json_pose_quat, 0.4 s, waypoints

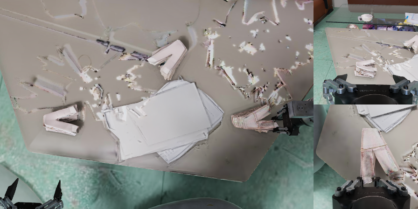R 337 -333 45, 7 28 -96, 99 -17 2, 22. L 298 336 240, 79 -20 -58, -24 -97 0, 103. Camera 172 63 1208, 25 -5 -97, -20 -98 0
{"right": {"position": [0.337, -0.333, 0.045], "rotation": [0.086, -0.756, -0.638, -0.120], "gripper": 0.022}, "left": {"position": [0.298, 0.336, 0.240], "rotation": [0.057, 0.883, -0.109, 0.454], "gripper": 0.103}}

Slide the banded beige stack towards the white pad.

{"right": {"position": [0.477, -0.323, 0.042], "rotation": [0.109, -0.600, -0.786, -0.100], "gripper": 0.000}}
